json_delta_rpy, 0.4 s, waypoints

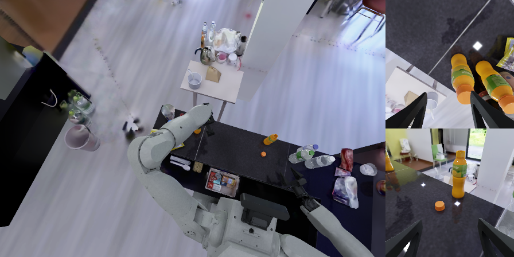R 400 -252 116, 75 64 -18, 65 -76 0, 72. L 516 320 198, 1 0 -100, -62 78 0, 55. Camera 117 264 1340, 29 9 -95, 30 -95 0

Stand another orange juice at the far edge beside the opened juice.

{"right": {"position": {"x": 0.2, "y": -0.2, "z": 0.1}}, "left": {"position": {"x": 3.0, "y": 40.6, "z": 14.3}, "rotation": {"roll": -0.2, "pitch": 0.0, "yaw": 1.6}, "grip": 0.62}}
